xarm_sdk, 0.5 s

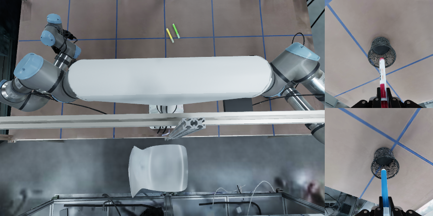R 102 -789 203, -41 -22 -89, 48 -88 0, 14. L 361 721 212, -40 24 -88, -51 -86 0, 14. Camera -269 26 1637, 18 0 -98, -3 -100 -1
right.set_servo_cartesian([101.7, -789.0, 202.9, -180.0, 27.7, 28.8])
right.set_gripper_position(136)
left.set_servo_cartesian([361.5, 721.2, 211.7, -179.8, 28.1, -30.8])
left.set_gripper_position(134)

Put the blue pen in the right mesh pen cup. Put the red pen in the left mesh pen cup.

right.set_servo_cartesian([109.5, -786.8, 160.9, -179.8, 28.7, 28.9])
right.set_gripper_position(1)
left.set_servo_cartesian([368.1, 715.7, 169.1, -180.3, 28.7, -31.0])
left.set_gripper_position(2)
